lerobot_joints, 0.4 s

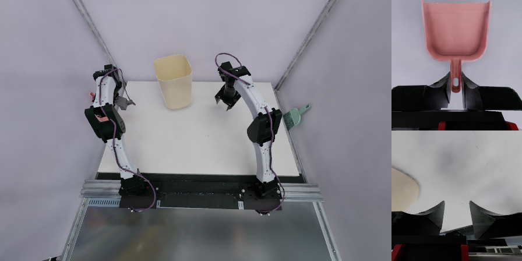R joints 22 130 136 -81 10 60, 436 -126 161, 29 -8 -95, -62 -78 -13, 62. L joints 17 128 123 -73 -42 112, 423 576 204, -3 70 -72, -100 0 4, 27. Camera -121 12 835, 50 2 -87, 2 -100 -1
{"right_j1.pos": 22.5, "right_j2.pos": 130.5, "right_j3.pos": 135.7, "right_j4.pos": -81.3, "right_j5.pos": 10.1, "right_j6.pos": 60.5, "right_grip.pos": 65, "left_j1.pos": 16.6, "left_j2.pos": 127.9, "left_j3.pos": 123.4, "left_j4.pos": -72.8, "left_j5.pos": -42.0, "left_j6.pos": 112.3, "left_grip.pos": 28}

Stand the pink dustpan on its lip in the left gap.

{"right_j1.pos": 22.5, "right_j2.pos": 130.5, "right_j3.pos": 135.7, "right_j4.pos": -81.3, "right_j5.pos": 10.1, "right_j6.pos": 60.5, "right_grip.pos": 65, "left_j1.pos": 16.6, "left_j2.pos": 127.1, "left_j3.pos": 111.3, "left_j4.pos": -59.0, "left_j5.pos": -43.3, "left_j6.pos": 113.2, "left_grip.pos": 0}
